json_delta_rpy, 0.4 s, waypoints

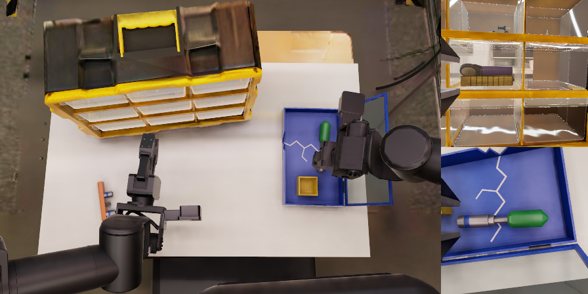R 289 -202 70, -1 0 -100, -18 -98 0, 29. L 330 200 149, 99 -9 -6, -6 -2 -100, 29. Camera 164 49 975, 18 0 -98, -1 -100 0

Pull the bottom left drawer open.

{"right": {"position": {"x": 0.1, "y": 0.0, "z": 0.1}, "rotation": {"roll": 0.0, "pitch": 0.0, "yaw": -0.1}, "grip": 0.28}, "left": {"position": {"x": 4.4, "y": 79.5, "z": -44.0}, "rotation": {"roll": 2.4, "pitch": 4.3, "yaw": 12.3}}}
